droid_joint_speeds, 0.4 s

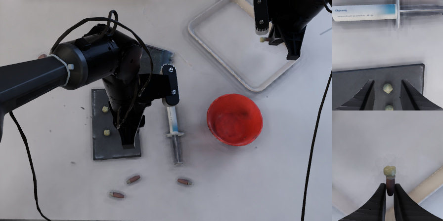R joints -7 132 -106 6 63 -94, 485 -268 47, 11 9 -99, 99 1 12, 8. L joints -44 113 -75 -11 55 50, 268 36 55, -6 -10 -99, -99 -7 7, 28. Camera 4 8 704, 41 -5 -91, 2 -100 6

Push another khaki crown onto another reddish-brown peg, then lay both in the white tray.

[0.04, 0.07, 0.09, 0.01, -0.16, 0.03, 1.00, -0.06, 0.04, 0.13, 0.16, -0.14, -0.17, 0.72]
